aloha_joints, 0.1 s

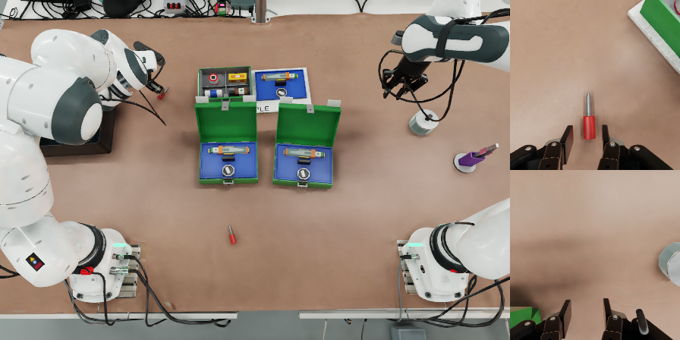R joints 32 3 -23 -130 11 125 9, 474 -418 180, -15 10 -98, -11 -99 -8, 40. L joints -44 31 30 -124 -54 157 64, 592 409 49, 21 -14 -97, -57 -82 0, 35. Camera -99 25 1034, 35 1 -94, 0 -100 -1
[-0.769, 0.534, 0.530, -2.161, -0.935, 2.745, 1.122, 0.39, 0.558, 0.054, -0.399, -2.263, 0.184, 2.180, 0.158, 0.44]

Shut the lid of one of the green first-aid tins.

[-0.769, 0.534, 0.530, -2.161, -0.935, 2.745, 1.122, 0.40, 0.598, 0.193, -0.336, -2.019, 0.285, 1.972, 0.247, 0.45]
